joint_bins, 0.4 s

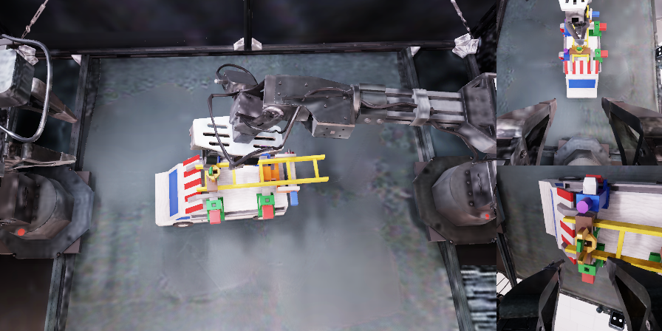R joints -7 18 -19 4 68 79, 31 68 211, -3 38 -93, 7 -92 -38, 38. L joints 4 -46 16 1 83 0, 19 261 375, 5 -59 -80, -100 -6 -1, 53. Camera -188 29 822, 34 -2 -94, -3 -100 1

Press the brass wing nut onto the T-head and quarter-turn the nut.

127 132 132 129 120 126 141 128 128 128 128 128 128 196
